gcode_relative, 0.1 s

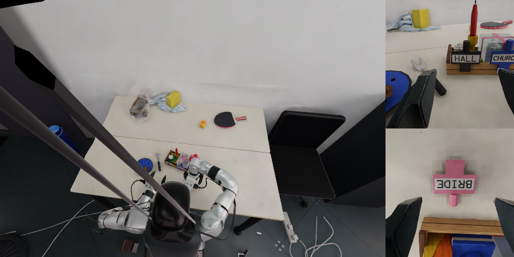R 256 -53 59, -10 4 -99, 25 97 2, 70. L 271 135 70, 96 -29 0, -29 -96 1, 62. Camera -119 -57 1012, 62 3 -79, 8 -100 3

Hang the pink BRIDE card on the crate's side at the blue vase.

T1 G91 G1 X0.0 Y0.6 Z0.9 A0.1 B-0.1 C0.0 S69.4
T2 G91 G1 X0.0 Y0.0 Z0.0 A0.0 B0.0 C0.0 S61.1
